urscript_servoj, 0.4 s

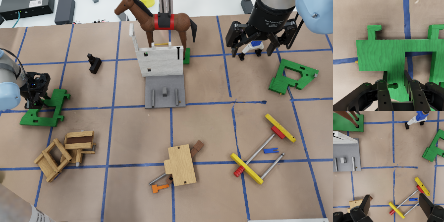R joints 91 -84 86 -94 -90 2, 543 -228 315, 0 1 -100, -1 -100 -1, 87. L joints -64 -118 -106 -46 90 121, 579 515 18, 0 0 -100, -100 9 0, 31. Camera 175 -20 791, 40 4 -91, -2 -100 -5
servoj([1.5956, -1.4606, 1.5038, -1.6332, -1.5692, 0.0432]) # right
rq_move(2) # right
servoj([-1.1136, -2.0533, -1.8484, -0.8033, 1.5666, 2.1146]) # left
rq_move(166) # left

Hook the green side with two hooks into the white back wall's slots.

servoj([-1.1132, -1.9989, -1.8245, -0.8766, 1.5667, 2.1151]) # left
rq_move(255) # left
